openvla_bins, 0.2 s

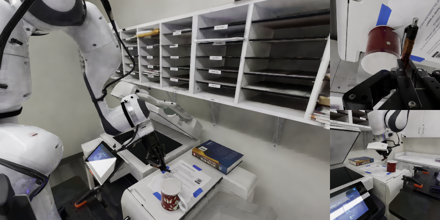R -10 254 716, 43 90 2, 51 -26 82, 10. Camera 616, -1 -94 -34

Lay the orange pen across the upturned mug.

142 134 111 127 135 132 1
